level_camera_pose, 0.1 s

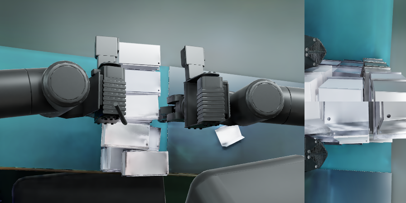R 301 883 132, -6 100 0, 100 6 0, 0. L 127 881 137, 5 100 0, 100 -5 1, 0. Camera 967, 28 94 18, 96 -29 0
R575721283494600500600506500000 L532720284505600500600495501000

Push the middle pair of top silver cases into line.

R575721284495600500600505501000 L535720284505600500600495500000
